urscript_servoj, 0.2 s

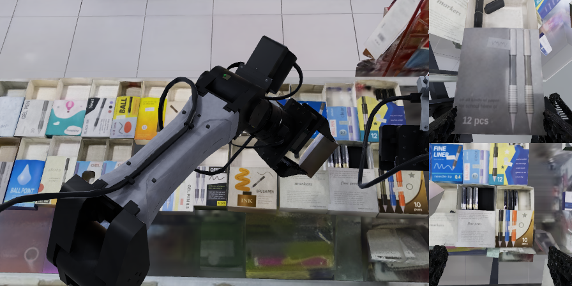R joints -6 77 72 -59 -2 -5, 316 -258 206, 44 -1 -90, -2 -100 0, 94. L joints -34 109 96 -52 38 -80, 313 -103 197, -6 -69 -72, 62 -59 52, 67. Camera -16 19 846, 47 6 -88, 3 -100 -5
servoj([-0.1112, 1.3426, 1.2543, -1.0254, -0.0360, -0.0876]) # right
rq_move(1) # right
servoj([-0.5928, 1.9000, 1.6735, -0.8991, 0.6625, -1.3901]) # left
rq_move(74) # left

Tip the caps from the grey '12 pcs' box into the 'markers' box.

servoj([-0.4891, 1.9649, 1.6339, -0.7955, 0.9157, -1.4797]) # left
rq_move(91) # left
